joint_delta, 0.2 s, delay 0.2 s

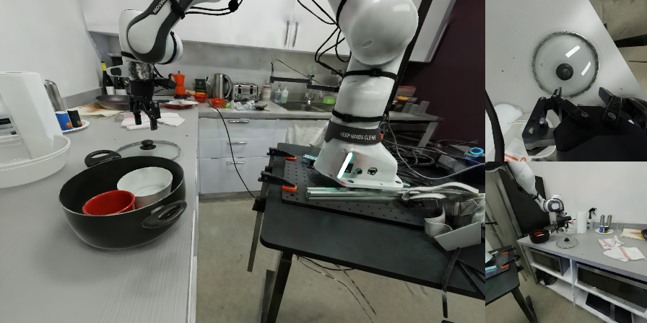R joints -20 39 18 -102 -16 140 -64, 658 -28 125, 2 4 -100, -94 33 -1, 84. Camera 178 559 360, 17 -88 -45, -97 -23 7

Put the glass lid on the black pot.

R516547477573492463517501
